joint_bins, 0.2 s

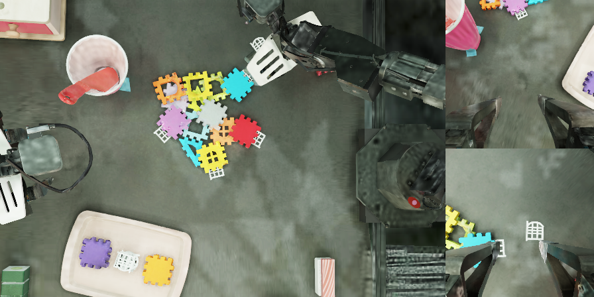R joints -37 5 37 -6 30 17, 231 -176 51, 23 21 -95, 67 -74 -1, 48. L joints -2 -24 56 12 37 -28, 20 204 105, 11 -37 -92, -95 -30 1, 51. Camera 13 3 840, 4 -13 -99, 0 -99 13

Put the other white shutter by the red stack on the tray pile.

125 130 129 127 124 128 243 128 128 128 128 128 128 255
